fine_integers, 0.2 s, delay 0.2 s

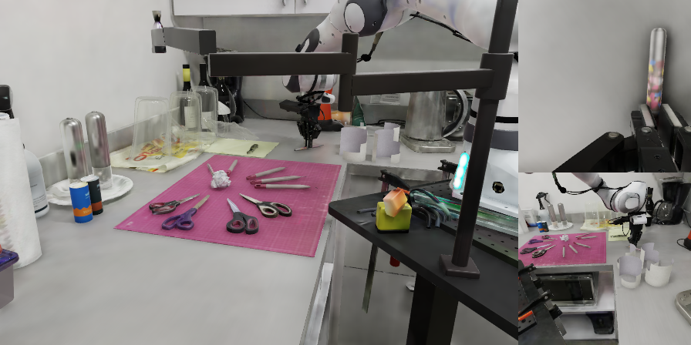R 746 -28 13, 1 0 -100, 99 11 1, 10. Camera -506 759 413, 86 -40 -33, -42 -91 0
74593,-2807,1318,20958,23372,119,1015

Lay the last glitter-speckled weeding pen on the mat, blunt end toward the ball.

72933,-21,4479,20391,23888,-27,0
